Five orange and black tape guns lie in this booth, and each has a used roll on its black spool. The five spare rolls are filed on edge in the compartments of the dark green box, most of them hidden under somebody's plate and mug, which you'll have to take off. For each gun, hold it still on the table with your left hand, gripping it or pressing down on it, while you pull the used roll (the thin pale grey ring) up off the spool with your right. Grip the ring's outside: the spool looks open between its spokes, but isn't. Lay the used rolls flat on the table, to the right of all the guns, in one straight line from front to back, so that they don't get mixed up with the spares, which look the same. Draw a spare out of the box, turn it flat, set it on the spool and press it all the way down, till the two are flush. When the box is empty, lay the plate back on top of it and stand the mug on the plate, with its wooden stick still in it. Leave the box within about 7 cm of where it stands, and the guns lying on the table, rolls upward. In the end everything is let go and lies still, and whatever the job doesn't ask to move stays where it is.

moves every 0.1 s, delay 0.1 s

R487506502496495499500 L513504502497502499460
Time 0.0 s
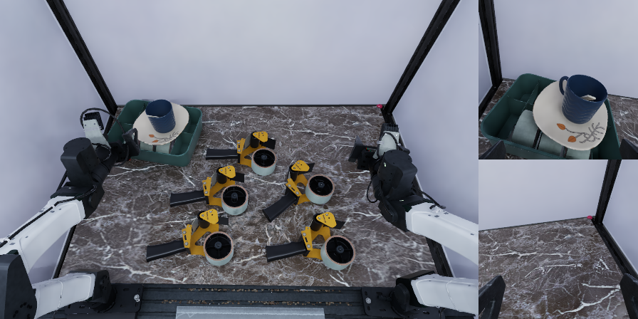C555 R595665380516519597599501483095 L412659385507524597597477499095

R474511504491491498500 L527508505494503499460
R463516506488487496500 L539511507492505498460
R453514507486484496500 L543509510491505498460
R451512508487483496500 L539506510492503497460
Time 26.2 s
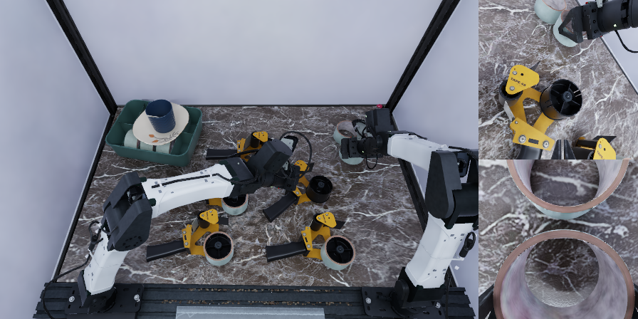C555 R598707401497586551600501504085 L541680359566564539573455449002

R503517499 L499509499
R503517498499501499514 L500505500
R503516496498501499510 L500504500
R502509496499501500509 L500504500
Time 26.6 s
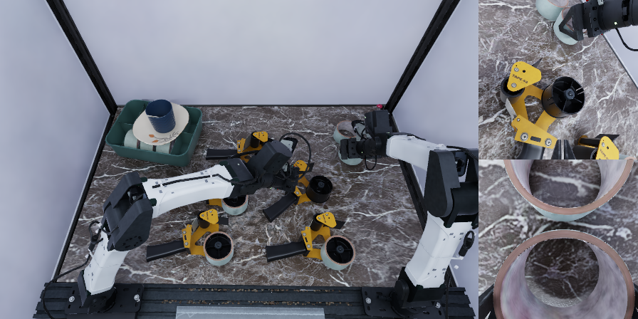C555 R598709401497586552600501504089 L541681359566565539574456449002

R502501498 L500503500
R501486491
R501473483
R502461476
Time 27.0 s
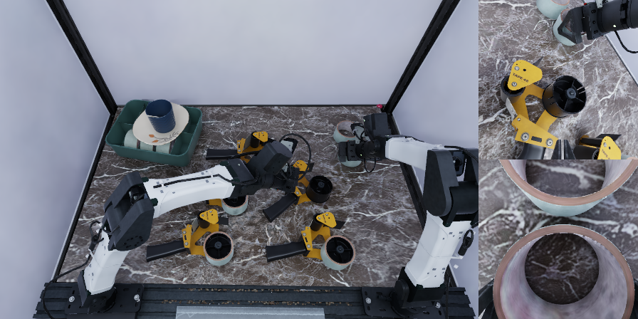C555 R598711399497586551600501504094 L541682359565565538574456449002

R502448473
R497446472501499500500
R492455468499498500500
R480474467496494499500
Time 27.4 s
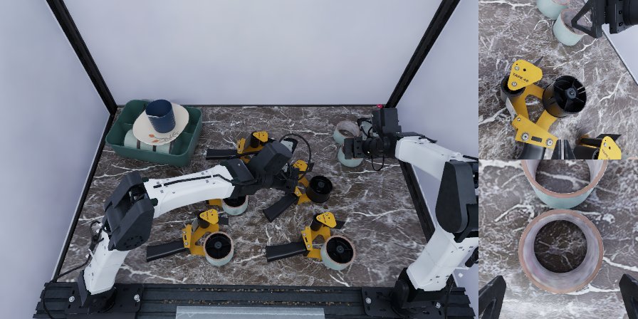C555 R598697395497584554600501504094 L541682359565565538574456449002

R466488468495490499500
R454496470495486499500
R451498472496484500500
R453495474498484500500
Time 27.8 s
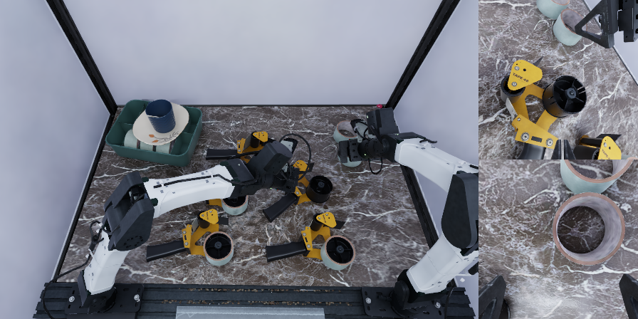C555 R589694388493585552599501513094 L541682359565565538574456449002

R454491476499484500500
R453489477500484501500
R452489477500484501500
R453490476499484501500 L487500500499499501500
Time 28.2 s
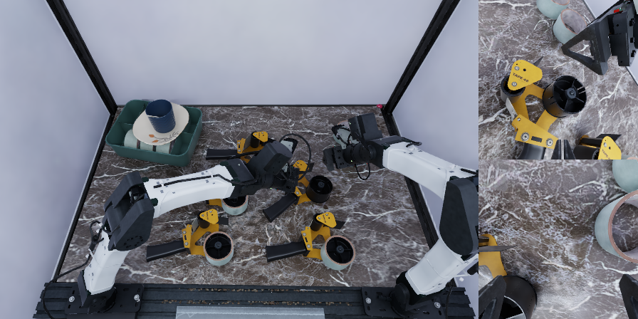C555 R575695384486586550596500527094 L541682359565565538574456449002

R453491476499484501500 L473501501499498501500
R453491476499484501500 L460499500499497502500
R453490477499484501500 L455482504501496499500
R453490478499484501500 L458464509503496494500
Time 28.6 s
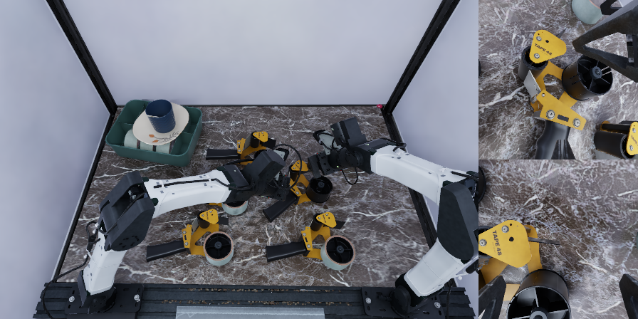C555 R561695378478586547591501541094 L532692357559573536578460452002

R452490479499484501500 L461460509504496493500
R451490481500483501500 L461468506503497494500
R450491482500483501500 L460477504502497496500
R451494481499483500500 L459482503501498497500
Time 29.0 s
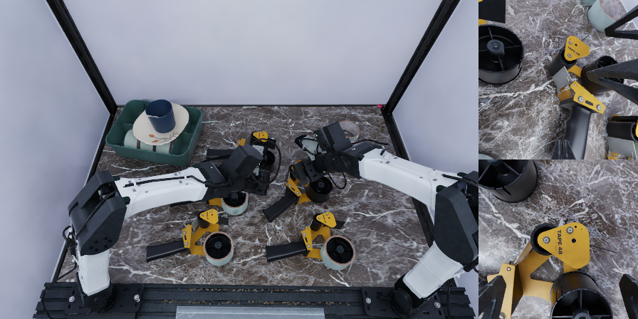C555 R548693373470585543584501555094 L518687359558571540580460456002

R451494481499484500500 L459481503501498497500
R451493481499484501500 L459480504501498497500
R451493480498483501500 L459480503501498497500
R452494480498483501500 L459481502501498497500
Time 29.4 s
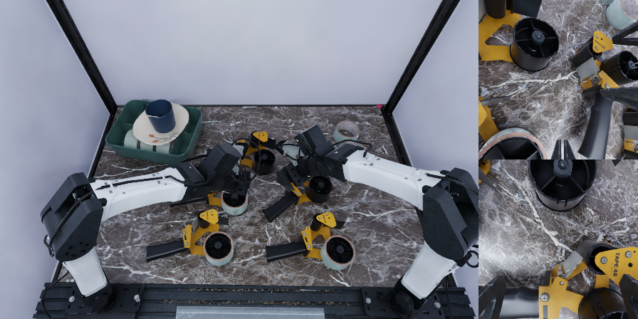C555 R534693369464585539575501567094 L504687359555573541582461459002

R452494480498483500500 L459484501501498498500
R452495478498483500500 L459487500
R452495477498483500500 L458489500500499498500
R452497476498483500500 L458494500500499499500
